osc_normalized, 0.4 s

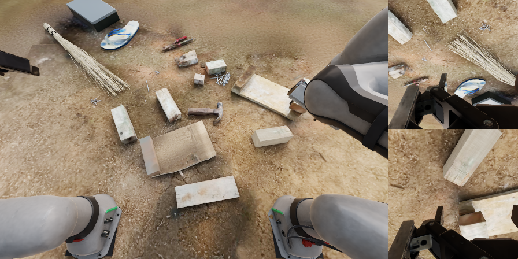R 339 -379 227, 9 -15 -98, 73 68 -3, 88. L 350 445 398, 49 1 -87, 0 100 1, 88. Camera 59 -4 699, 40 1 -92, 1 -100 -1

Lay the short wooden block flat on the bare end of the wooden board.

[-0.028, 0.081, -0.330, 0.049, 0.173, -0.406, -1.00, 0.000, 0.000, 0.000, 0.000, 0.000, 0.000, -1.00]
